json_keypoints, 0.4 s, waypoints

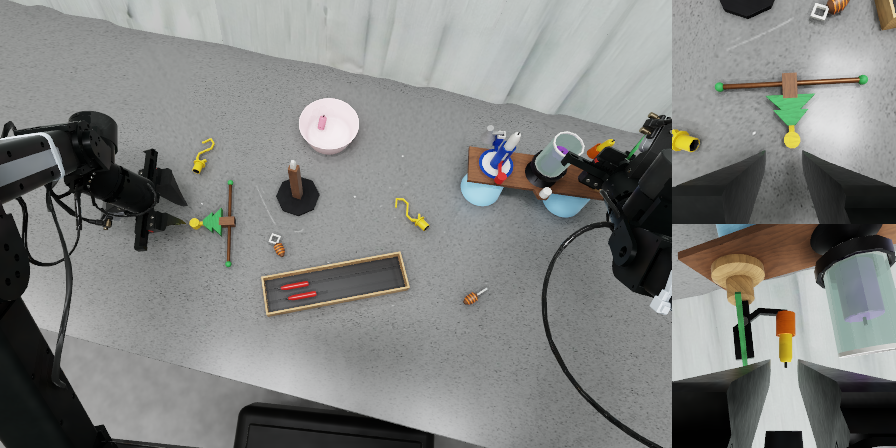R 502 -372 185, 84 -21 -49, 31 94 14, 20. L 393 303 44, 10 -39 -92, -99 -14 -5, 33. Camera 133 12 743, 36 2 -93, 11 -99 2
{"right": {"points": [400.8, -347.5, 244.4, 495.9, -391.1, 182.3, 508.3, -353.5, 187.8]}, "left": {"points": [381.0, 348.9, 153.9, 366.9, 298.9, 42.6, 419.2, 306.2, 45.2]}}

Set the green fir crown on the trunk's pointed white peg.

{"right": {"points": [400.9, -347.2, 244.3, 495.9, -390.9, 182.2, 508.3, -353.4, 187.6]}, "left": {"points": [379.2, 349.6, 150.7, 361.1, 295.5, 41.8, 413.9, 304.5, 41.7]}}
